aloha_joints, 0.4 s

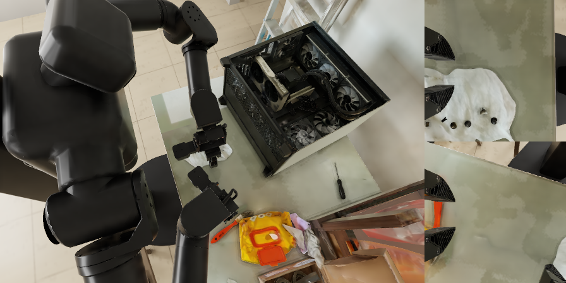R joints 1 -71 48 -146 45 48 75, 203 -250 101, 0 0 -100, 94 34 0, 35. L joints 111 163 66 -106 -31 10 -70, 245 -42 44, 0 0 -100, 1 100 0, 35. Camera 154 -323 952, 12 36 -92, 94 -33 0
[1.939, 2.846, 1.154, -1.854, -0.547, 0.176, -1.218, 0.33, 0.023, -1.239, 0.836, -2.549, 0.782, 0.837, 1.308, 0.33]

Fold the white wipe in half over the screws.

[1.975, 2.875, 1.118, -1.774, -0.574, 0.147, -1.165, 0.30, 0.023, -1.239, 0.836, -2.549, 0.782, 0.837, 1.308, 0.34]
